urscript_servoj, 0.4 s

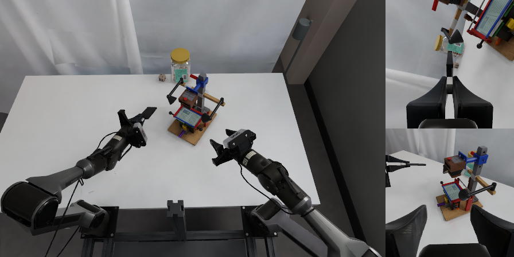R joints 19 43 -31 0 18 0, 218 -140 267, 74 53 -42, 58 -81 -1, 59. L joints -17 77 -24 -2 -32 69, 338 149 199, 89 -37 -27, -38 -25 -89, 7. Camera -142 -38 951, 50 -1 -87, -1 -100 1
servoj([0.3287, 0.7436, -0.5398, 0.0038, 0.3190, -0.0061]) # right
rq_move(103) # right
servoj([-0.2949, 1.3471, -0.4170, -0.0359, -0.5564, 1.2068]) # left
rq_move(236) # left

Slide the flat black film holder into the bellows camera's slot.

servoj([0.3266, 0.7432, -0.5379, 0.0207, 0.3250, -0.0252]) # right
rq_move(102) # right
servoj([-0.3457, 1.4695, -0.3240, -0.0346, -0.9401, 1.4981]) # left
rq_move(255) # left
